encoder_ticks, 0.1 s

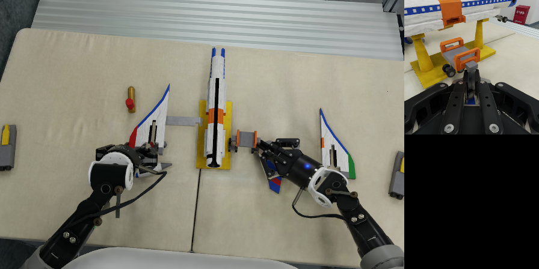R joints -28 -26 49 -52 62 -32 -18, 473 -146 49, 57 76 -30, 80 -60 0, 12. L joints -12 13 -28 -109 -83 34 -78, 418 159 107, 59 -1 -81, 2 100 0, 39. Camera 98 -28 962, 39 3 -92, 8 -100 0
1729,1751,2604,1457,2759,1683,1839,12,1907,2191,1726,812,1105,2436,1166,39

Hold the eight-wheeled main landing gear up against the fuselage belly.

1725,1755,2611,1457,2771,1680,1831,0,1907,2191,1727,813,1104,2434,1167,0
